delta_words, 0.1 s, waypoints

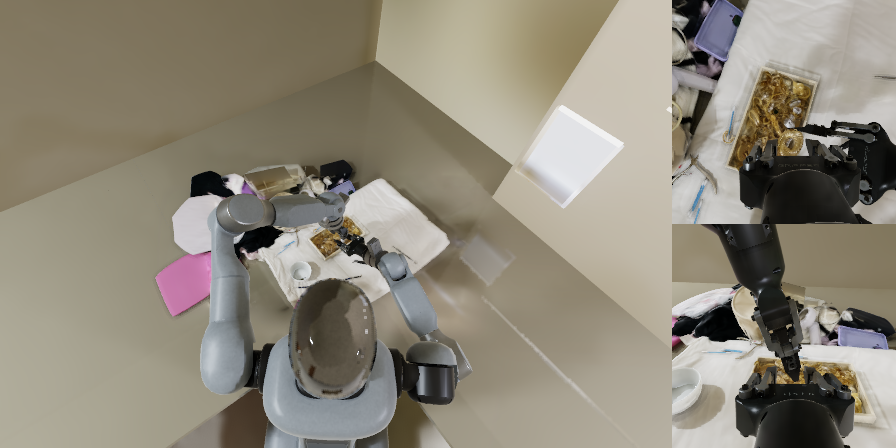R 38 1212 737, -62 42 66, 73 0 68, 38. L 40 1204 739, 15 96 22, 82 0 -57, 42. Camera 1297, 2 83 55, 100 -2 0

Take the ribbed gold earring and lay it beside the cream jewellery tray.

R right 3 down 2 away 1 tipaway 0 close 9 L left 7 up 20 near 2 tipaway 0 open 1
